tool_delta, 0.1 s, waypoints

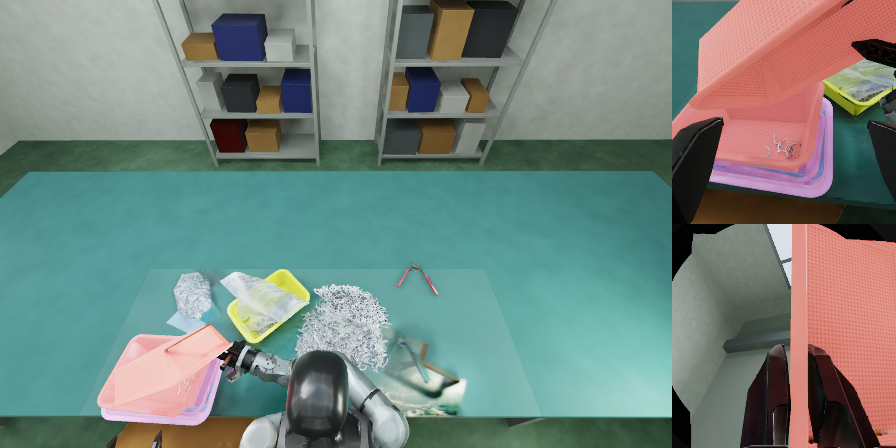R -346 820 279, -95 -13 29, -22 -41 -88, 9. L -421 763 66, -12 27 96, 99 6 10, 82. Camera 1082, 0 75 66, 100 0 0

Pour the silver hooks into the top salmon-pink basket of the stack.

R502504497498499496491 L500499500500500500500
